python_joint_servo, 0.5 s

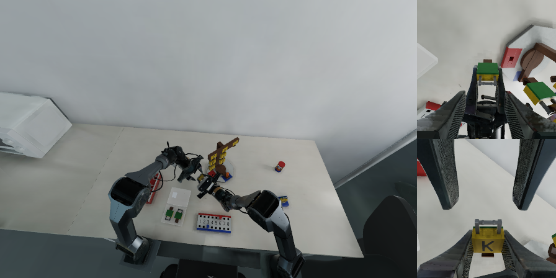R joints 49 126 -52 7 -46 -24, 352 77 66, 67 65 -36, 75 -58 33, 33. L joints -12 109 -72 -32 53 -49, 340 100 125, 5 -42 -91, 75 -59 31, 50. Camera -56 18 917, 63 4 -78, 10 -100 2
right.servo_j([0.859, 2.205, -0.907, 0.127, -0.807, -0.412])
right.gripper.move(0.033)
left.servo_j([-0.205, 1.901, -1.256, -0.559, 0.925, -0.854])
left.gripper.move(0.050)

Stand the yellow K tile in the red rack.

right.gripper.move(0.023)
left.servo_j([-0.218, 1.982, -1.249, -0.620, 0.846, -0.791])
